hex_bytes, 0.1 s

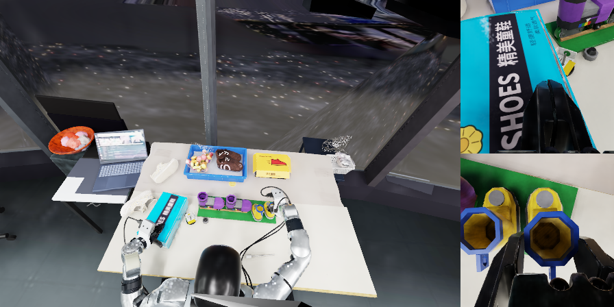R 244 914 479, -10 85 52, 98 0 17, 40. L -268 888 370, 44 43 79, 87 0 -49, 0. Camera 1019, 3 74 67, 100 -3 0

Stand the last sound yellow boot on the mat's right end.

7FF7F6811800800800FFF800800800800800800FFF
